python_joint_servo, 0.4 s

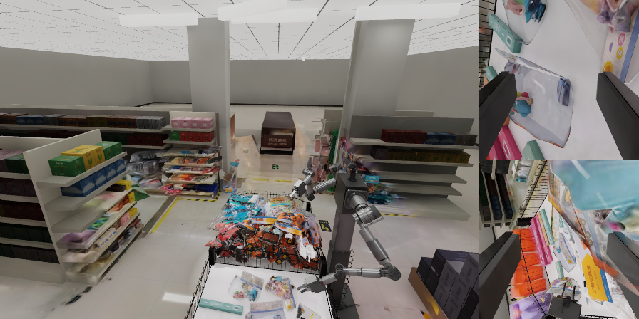R joints 150 -100 -108 -105 29 104 87, 483 9 543, 61 59 -52, -31 -43 -85, 45. L joints -52 -54 81 -115 -18 25 53, 430 651 171, 81 0 -59, -56 -30 -77, 44. Camera 668 1935 1596, 14 -93 -34, -99 -15 0
right.servo_j([2.616, -1.746, -1.877, -1.837, 0.508, 1.808, 1.510])
right.gripper.move(0.045)
left.servo_j([-0.913, -0.942, 1.416, -2.005, -0.320, 0.438, 0.930])
left.gripper.move(0.044)

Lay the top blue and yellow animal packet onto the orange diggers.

right.servo_j([2.641, -1.747, -1.843, -1.885, 0.526, 1.880, 1.527])
left.gripper.move(0.045)
